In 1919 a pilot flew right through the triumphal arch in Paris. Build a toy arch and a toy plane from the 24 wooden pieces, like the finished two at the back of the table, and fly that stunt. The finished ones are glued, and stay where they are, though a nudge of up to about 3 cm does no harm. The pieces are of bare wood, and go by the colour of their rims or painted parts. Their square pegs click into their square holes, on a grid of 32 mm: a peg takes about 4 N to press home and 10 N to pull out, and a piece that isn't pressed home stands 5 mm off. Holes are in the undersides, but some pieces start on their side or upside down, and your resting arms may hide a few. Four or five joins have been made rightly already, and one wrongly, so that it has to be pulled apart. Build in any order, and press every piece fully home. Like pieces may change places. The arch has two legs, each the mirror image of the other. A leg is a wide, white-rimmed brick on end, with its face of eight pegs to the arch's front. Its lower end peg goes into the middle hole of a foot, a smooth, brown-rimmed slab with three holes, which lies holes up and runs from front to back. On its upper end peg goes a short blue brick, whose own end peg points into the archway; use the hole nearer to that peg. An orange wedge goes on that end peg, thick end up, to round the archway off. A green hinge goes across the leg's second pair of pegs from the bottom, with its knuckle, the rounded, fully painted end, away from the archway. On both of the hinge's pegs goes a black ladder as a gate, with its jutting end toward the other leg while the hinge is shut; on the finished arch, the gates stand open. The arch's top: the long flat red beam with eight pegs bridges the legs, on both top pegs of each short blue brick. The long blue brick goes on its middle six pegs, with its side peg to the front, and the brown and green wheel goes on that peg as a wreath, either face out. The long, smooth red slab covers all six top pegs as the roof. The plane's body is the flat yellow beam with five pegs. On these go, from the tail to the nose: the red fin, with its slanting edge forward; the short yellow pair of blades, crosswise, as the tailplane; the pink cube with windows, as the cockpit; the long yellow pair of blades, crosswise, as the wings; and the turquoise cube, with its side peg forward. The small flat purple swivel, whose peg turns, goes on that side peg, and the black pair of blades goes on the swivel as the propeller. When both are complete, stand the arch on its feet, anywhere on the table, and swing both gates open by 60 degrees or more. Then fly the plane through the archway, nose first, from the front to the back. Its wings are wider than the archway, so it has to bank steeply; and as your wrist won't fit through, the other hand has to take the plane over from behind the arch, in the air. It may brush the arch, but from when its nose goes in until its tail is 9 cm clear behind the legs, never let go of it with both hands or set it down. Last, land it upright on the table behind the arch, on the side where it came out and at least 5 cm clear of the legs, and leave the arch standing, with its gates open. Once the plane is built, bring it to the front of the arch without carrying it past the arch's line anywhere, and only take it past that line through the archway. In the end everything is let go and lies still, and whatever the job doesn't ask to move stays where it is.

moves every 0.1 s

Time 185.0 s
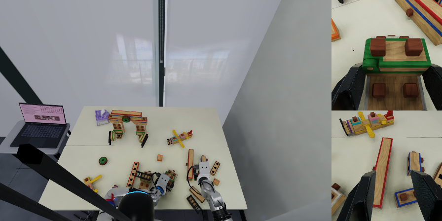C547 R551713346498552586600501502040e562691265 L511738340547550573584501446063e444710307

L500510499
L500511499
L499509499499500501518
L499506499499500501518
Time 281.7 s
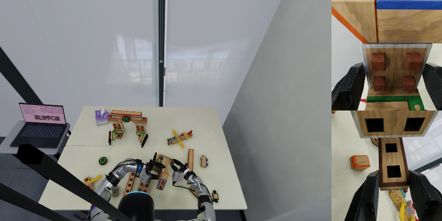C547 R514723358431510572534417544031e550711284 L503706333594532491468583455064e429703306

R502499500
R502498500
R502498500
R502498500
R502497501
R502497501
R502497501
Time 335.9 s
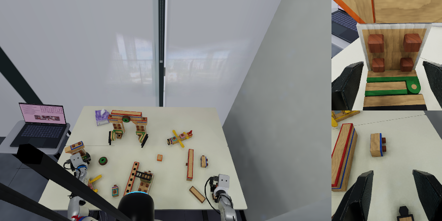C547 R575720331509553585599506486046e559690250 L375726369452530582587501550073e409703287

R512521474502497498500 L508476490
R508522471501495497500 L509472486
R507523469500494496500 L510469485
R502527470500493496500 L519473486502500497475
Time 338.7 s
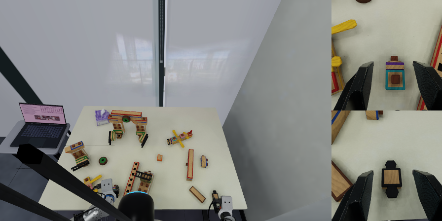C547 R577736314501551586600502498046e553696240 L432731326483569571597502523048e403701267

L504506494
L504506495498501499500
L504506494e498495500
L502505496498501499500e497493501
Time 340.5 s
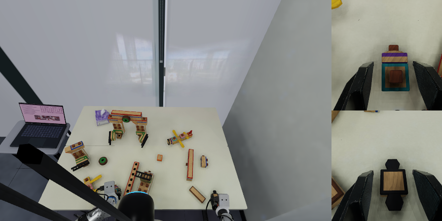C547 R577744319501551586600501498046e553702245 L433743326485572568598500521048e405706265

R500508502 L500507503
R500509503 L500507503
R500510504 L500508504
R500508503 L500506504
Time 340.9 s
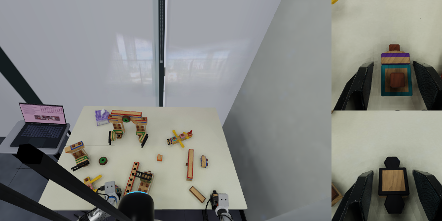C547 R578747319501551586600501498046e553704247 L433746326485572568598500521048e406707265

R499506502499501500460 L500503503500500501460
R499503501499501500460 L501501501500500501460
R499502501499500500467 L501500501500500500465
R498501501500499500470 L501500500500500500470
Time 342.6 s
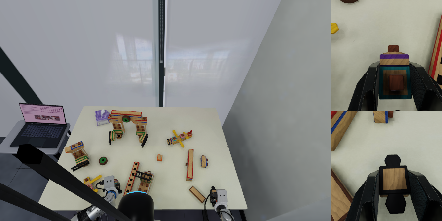C547 R574739322496551586600502503031e555700246 L434737332489568573598496519031e405705269

R477476522510490503490 L498484533513502495490
R473475523511488503490 L498482536515503495490
R473477521511488503490 L497483534514503496490
R471476519511487503490 L498481533515504496490
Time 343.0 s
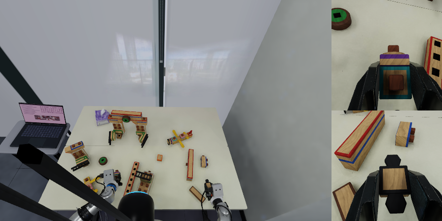C547 R564732331482540590598504518031e556701249 L435732345498556583598486512031e406706272

R470475519511487503490 L500479532516505496490
R473477516510488503490 L499480528514504497490
R471476515511487503490 L501479527515506498490
R469475514511486503490 L503479526516507498490
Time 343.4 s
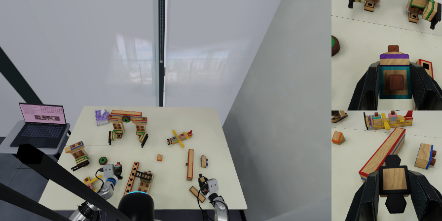C547 R555725336468530590594505533031e556702252 L437726354507542591598480501031e407707275

R473476512510488502490 L503481522514506498490
R472476510511487502490 L505479519514507499490
R469473510512486502490 L508477519515509499490
R473476508511488502490 L507480516513508499490
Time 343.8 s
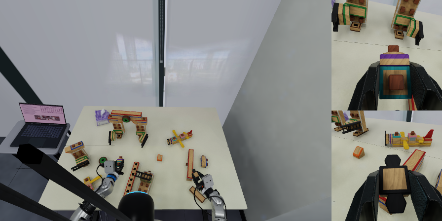C547 R545718340454520586588502547031e557703256 L440721360518528594597479488031e408709277

R472476506510487501490 L509479513513509500490
R469474505512486502490 L512477512515511500490
R474477504510488501490e499507511 L510479510513509500490
R473476501511487501490 L511479508513509501490
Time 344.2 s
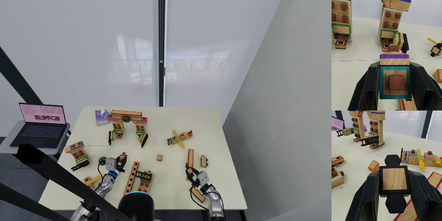C547 R536711342441510580580499559031e557705260 L445716363529515594595481474031e409710279

R471475500512486501490 L515476506514511502490
R477478500510489501490 L512479505512509501490
R475478498511487501490 L513479503512510501490
R471475496512485501490 L517477501514513501490
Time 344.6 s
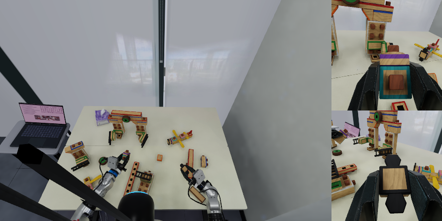C547 R527705342430501571571493570031e556706264 L450711364542505591590486459031e410710281

R477478497511488500490 L513480501512510501490
R477480494511488500490 L514481498512510502490
R473477492513486500490 L518479496513512503490
R468472489516482500490 L523474493516516503490
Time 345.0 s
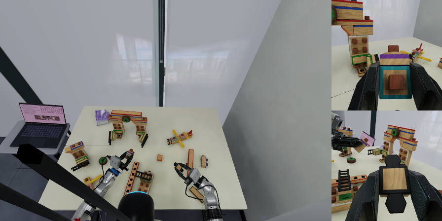C547 R518697341419493559559483579031e556707268 L457705363555494583583495445031e411710283

R468473486515482499490 L524475491516517503490
R470475484515482499490 L524477488516517503490
R470476483516482499490 L524478487516517504490
R472477481516482499490 L523479484516517504490
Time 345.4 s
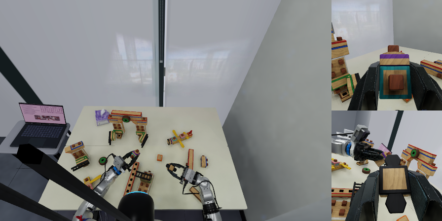C547 R509690337410487541543471585031e555708273 L465700360570486570571506430031e413710285

R474479480516482498490 L522480483516517505490
R475482478516482498490 L521481480516516505490
R476483478517482498490 L521482479516516505490
R478486478517482497490 L520484478515517505490
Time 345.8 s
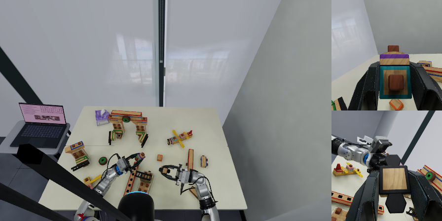C547 R499684329403485517522452585031e553708280 L475695352586480548552525418031e414710288

R479488478517482497490 L519485478515517505490
R478494481516483496490 L517487477515517505490e507501508
R477498484516484496490 L516488475515517505490e507501508
R484500490511490498490 L514489475516516506490
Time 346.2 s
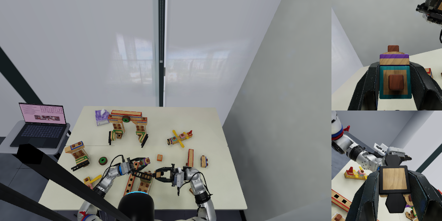C547 R492681323401488497505438579031e551708286 L481693344594481528533539414031e416710291

R493500495506495499490 L511489476516515506490
R498499498502498500490 L507491484511510503490
R499498499 L506494486509509503490
R499497500 L505494486509509503490
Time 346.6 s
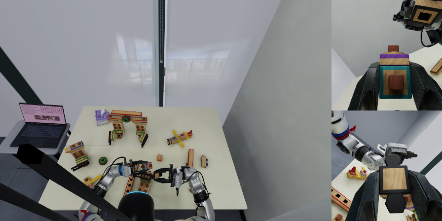C547 R491682322401490493501436577031e550708288 L485692337598485511518552416031e417709293

R500497500 L506493485510510503490
R500497500 L503494490507507502490
R500498499 L502494492506505502490
L502495493506505501490
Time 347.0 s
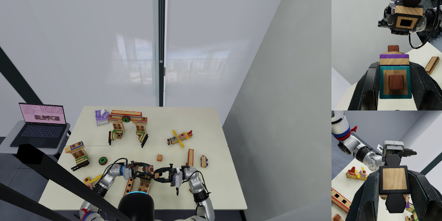C547 R491682322401490492500435576031e550708288 L487692332599489500506559420031e418709294

L502495492507505502490
L502495492507505501490
L502495492506505502490
L502494493506505501490
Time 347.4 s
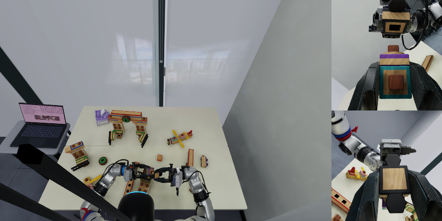C547 R491682322401490492500435576031e550708288 L488692329599493493499564423031e418708295

L501494496504503500490
L500494498503501499490
L499494500
L499494500
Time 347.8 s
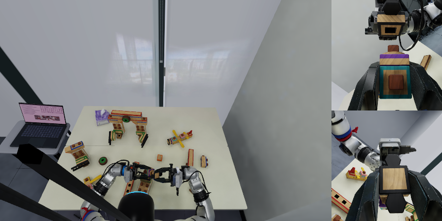C547 R491682322401490492501435576031e550708288 L488692328599494491497565424031e419708296

L499494501
L499494501
L499495501
L499496501
L499497501
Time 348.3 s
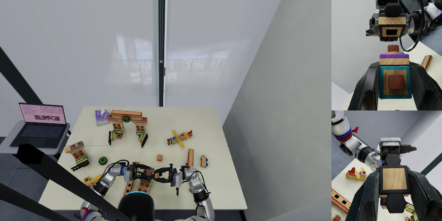C547 R491682322401490492500435576031e550708288 L488691328599493491497567425031e419708296

L499497501
hold
hold
hold
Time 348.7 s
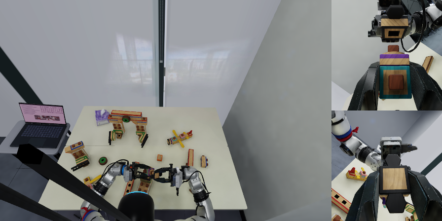C547 R491682322401490492500435576031e550708288 L488690329599493491498567425031e419708296

hold
R499502503499502501490
R498504505498503501490
R497505506498504501490
R497507506498503500490
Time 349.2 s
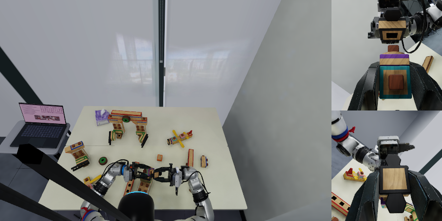C547 R490682323401487494504436576031e549709288 L488690329599493491498567425031e419707296

R496508505
R497507504
R498506504
R499504503
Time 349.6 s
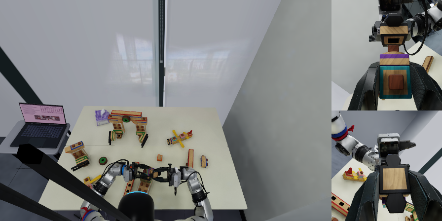C547 R489683324401487494504436577031e548710288 L488690329599493491498567425031e419707296

R500503503
R500503503
R500502503
R500502502
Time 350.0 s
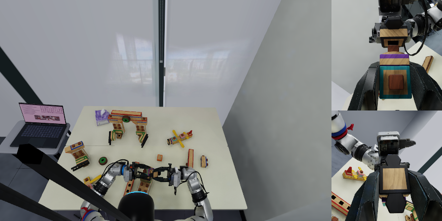C547 R489683324401487495504436577031e548710288 L488690329599493491498567425031e419707296

hold
hold
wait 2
R501499498502498497490
R502497497505496495490
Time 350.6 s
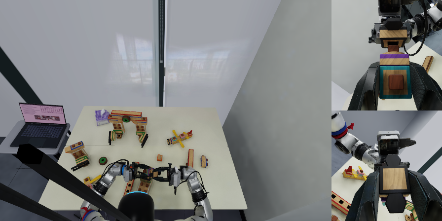C547 R489684325401488495504436577031e548710289 L488690329599493491498567425031e419707296

R501499498504497496490
R500500500
R500501501
R499502501
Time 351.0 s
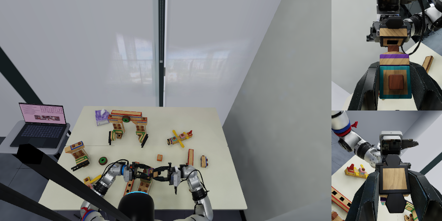C547 R489683324401492492500433575031e548709290 L488690329599493491498567425031e419707296

hold
hold
hold
hold
R500501500
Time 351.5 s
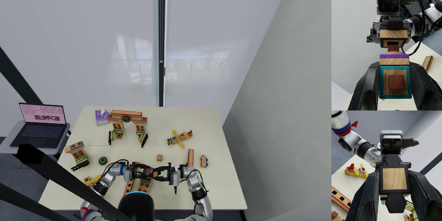C547 R489684325401492492500433575031e548709290 L488690329599493491498567425031e419707296

R500502501
R499502501
R499502501
hold
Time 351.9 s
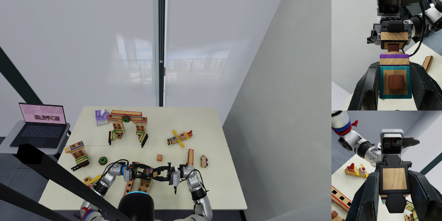C547 R489684325401492492499433575031e548709290 L488690329599493491498567425031e419707296

hold
R499501500
hold
R499500501
hold
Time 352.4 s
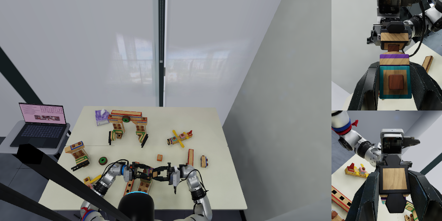C547 R488684325401492492499433574031e548709290 L488690329599493491498567425031e419707296

hold
R500501500
hold
R500501501
hold
R499501501
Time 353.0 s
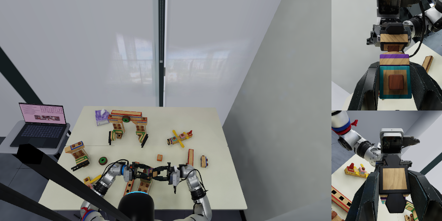C547 R488685325401491492500433575031e547709291 L488690329599493491498566425031e419707296

R499501501
R499502501
hold
hold
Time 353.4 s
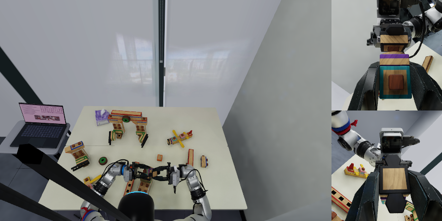C547 R488685325401491492500434575031e547710291 L488690329599493491498566425031e419707296

hold
hold
R498503502 L500499499
R497505503499500499490 L501499498
R497506504 L501498497501501499490
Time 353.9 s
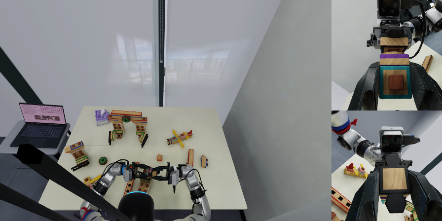C547 R488685326401491492500433575031e547710291 L488690329599493491498566425031e418707296

R497506503 L502498497
R498507503498501498490 L503496495501502498490
R499507503498501497490 L504494494502503497490
R499507503498501497490 L504494494502503497490
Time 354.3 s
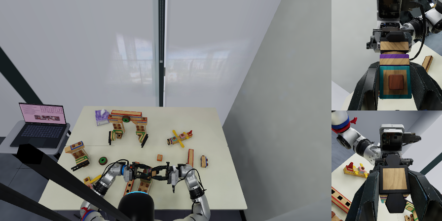C547 R487686326401491492500433574031e546710292 L488690329599493491498566425031e418707296

R500506502498501497490 L503494495502503497490
R500505502498501498490 L503494495502503497490
R500505502498501498490 L503494495502502497490
R499505502 L503494494502502498490
